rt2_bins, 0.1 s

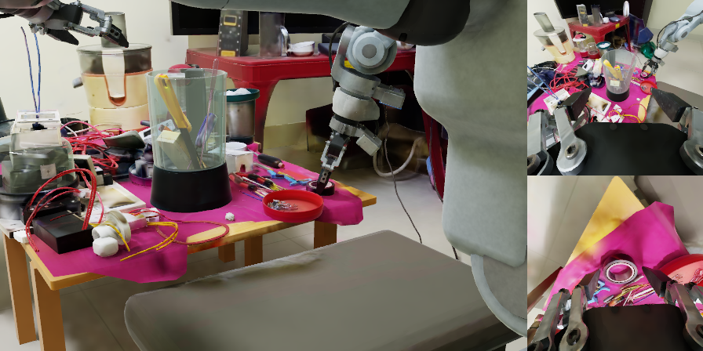R 543 -90 13, 22 22 -95, -71 70 0, 77. L 546 338 319, 45 -76 -47, -86 -51 0, 101. Camera -410 625 398, 82 -50 -29, -52 -85 0

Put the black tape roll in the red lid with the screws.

0 128 128 128 128 128 128 69 128 128 128 128 128 128 1
